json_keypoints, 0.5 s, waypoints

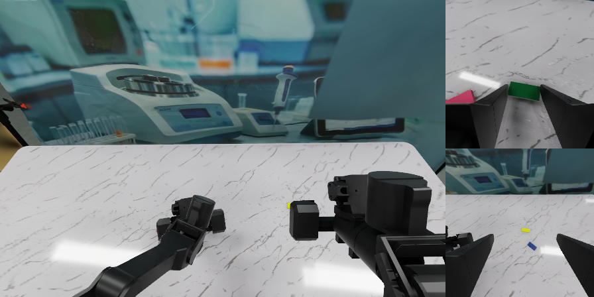R 354 -217 286, 79 1 -62, 1 -100 -1, 86. L 464 90 22, 70 13 -70, 18 -98 0, 41. Camera 110 -18 704, 69 2 -72, 0 -100 -2
{"right": {"points": [259.4, -218.4, 360.4, 353.1, -163.9, 286.6, 354.1, -269.9, 285.7]}, "left": {"points": [380.4, 74.8, 106.8, 469.7, 59.8, 22.3, 458.7, 120.3, 22.3]}}

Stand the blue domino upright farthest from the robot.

{"right": {"points": [259.2, -218.4, 360.3, 353.0, -163.9, 286.5, 354.1, -269.9, 285.7]}, "left": {"points": [380.4, 73.7, 100.7, 471.8, 47.2, 16.3, 456.9, 130.4, 16.4]}}
